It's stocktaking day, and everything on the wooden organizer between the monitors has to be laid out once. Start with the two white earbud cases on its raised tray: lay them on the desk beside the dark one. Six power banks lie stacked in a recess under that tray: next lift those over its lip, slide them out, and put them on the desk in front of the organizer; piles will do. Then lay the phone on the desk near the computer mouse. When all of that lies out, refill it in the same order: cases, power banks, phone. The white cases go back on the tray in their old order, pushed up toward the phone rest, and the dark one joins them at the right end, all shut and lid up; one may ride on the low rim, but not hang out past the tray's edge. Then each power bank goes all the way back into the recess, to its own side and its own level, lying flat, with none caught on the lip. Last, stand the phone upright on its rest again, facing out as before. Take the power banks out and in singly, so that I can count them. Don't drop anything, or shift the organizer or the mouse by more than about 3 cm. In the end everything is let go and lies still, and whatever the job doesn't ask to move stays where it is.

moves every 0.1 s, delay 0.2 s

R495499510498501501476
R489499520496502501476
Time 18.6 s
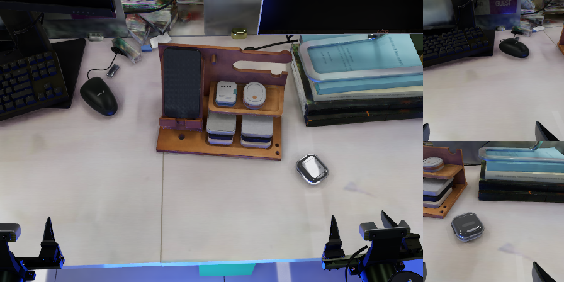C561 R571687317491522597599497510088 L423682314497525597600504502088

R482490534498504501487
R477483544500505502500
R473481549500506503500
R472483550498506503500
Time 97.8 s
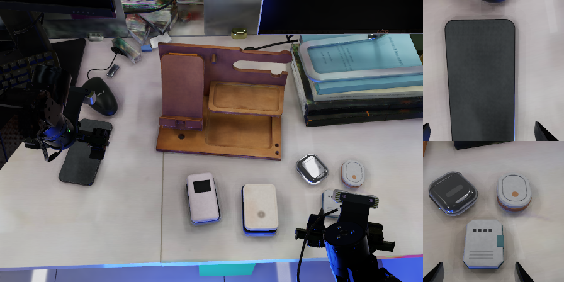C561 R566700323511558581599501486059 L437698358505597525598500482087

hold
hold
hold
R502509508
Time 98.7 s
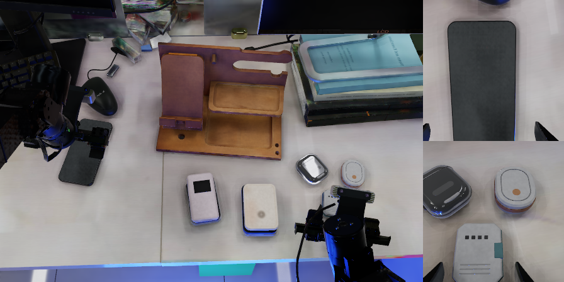C561 R568707329512559580599501485059 L437698358504597525598500482087

R500504510
R499500506
R499498503502500500465
R499498502501500500465
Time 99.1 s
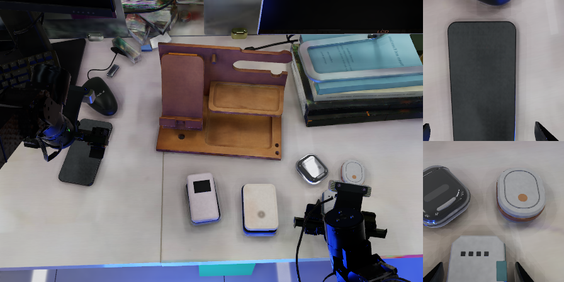C561 R568710332511559580599501486059 L437698358504597525598500482087

R500498501501500500479
R500499501501500500482
R500499501501500500482
R500499501501500500482
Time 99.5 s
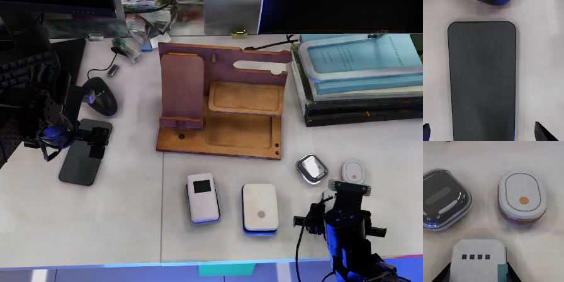C561 R568710332511558580599501486043 L437698358504597525598500482087

R500493500
R500487499
R500486498
R500490497
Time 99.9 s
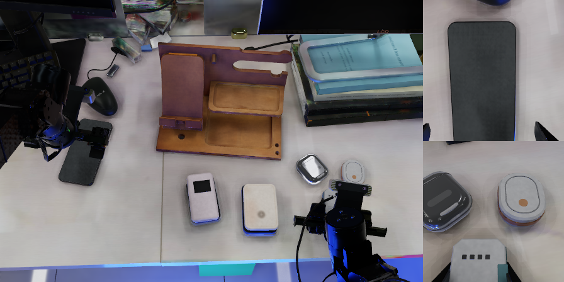C561 R568707332510557581599502486043 L437698358504597525598500482087

R500496498
hold
hold
R501498501
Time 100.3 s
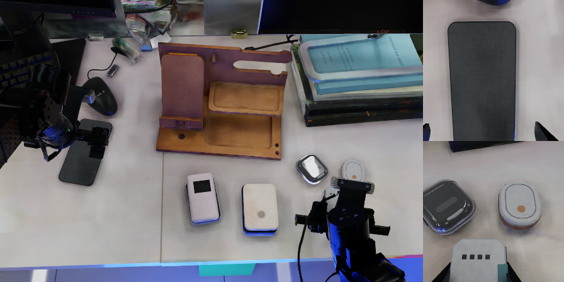C561 R568705332510558581599502487043 L437698358504597525598500482087

R501498501
hold
hold
hold
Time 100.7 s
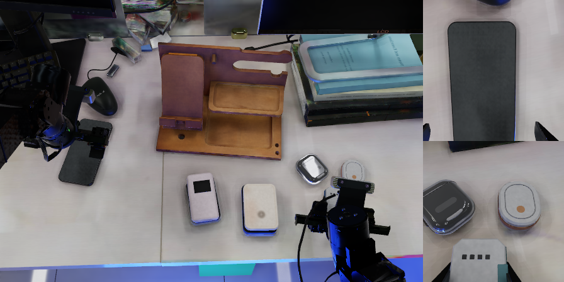C561 R568705332510558581599501486043 L437698358504597525598500482087

R499488502
R497476503
R491475510500501500490
R485482514
R475488524
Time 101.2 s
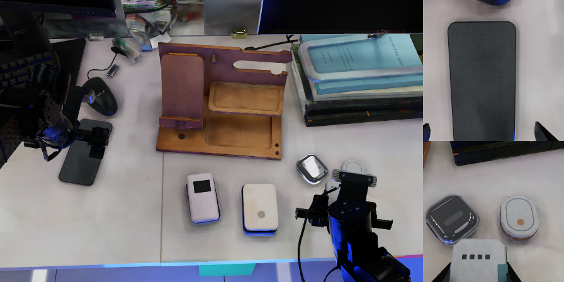C561 R566697334510556582599501486043 L437698358504597525598500482087

R467491532
R462492536500500501490
R462492537500499501490
R462491538
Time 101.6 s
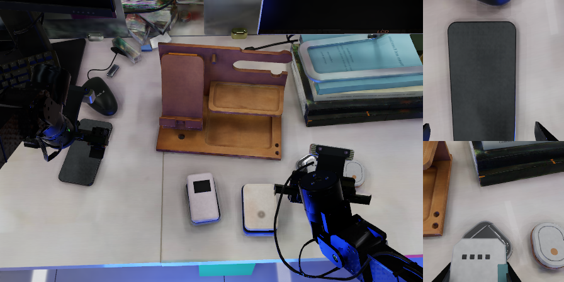C561 R553692346510558581599501487043 L437698358504597525598500482087

R462491538
R461491538500499500490
R462492537
R462492537
